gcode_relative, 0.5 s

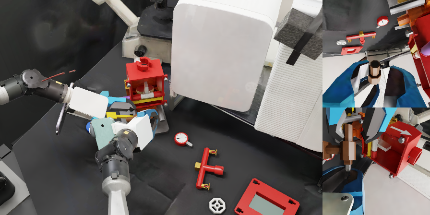R 369 -89 226, 79 28 -54, 35 53 78, 7. L 350 -22 196, 47 -73 -49, 88 42 23, 36. Camera -191 -482 1119, 53 34 -78, 54 -84 0

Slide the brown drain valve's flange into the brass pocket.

T1 G91 G1 X-0.2 Y1.2 Z-1.1 A-0.3 B0.1 C0.0 S0.0
T2 G91 G1 X-16.9 Y23.0 Z16.9 A-0.1 B0.2 C-0.1 S36.6
